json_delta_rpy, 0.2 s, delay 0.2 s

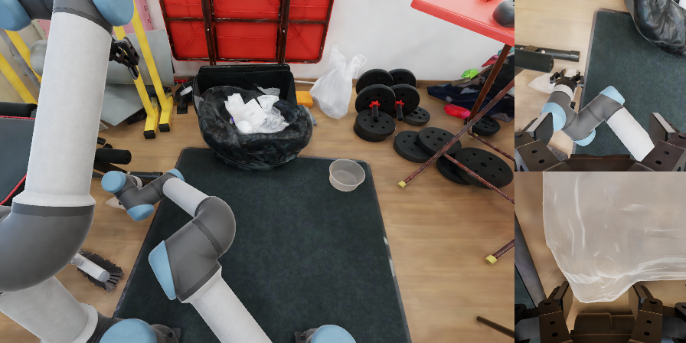R 602 433 16, 50 -3 -87, 6 100 0, 50. L 548 315 603, 17 -2 -98, 7 -100 3, 85. Camera -55 -60 953, 64 1 -77, 2 -100 1

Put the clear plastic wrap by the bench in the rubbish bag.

{"right": {"position": {"x": 0.5, "y": 0.3, "z": 0.9}, "rotation": {"roll": -0.1, "pitch": 0.1, "yaw": 0.0}, "grip": 0.32}}
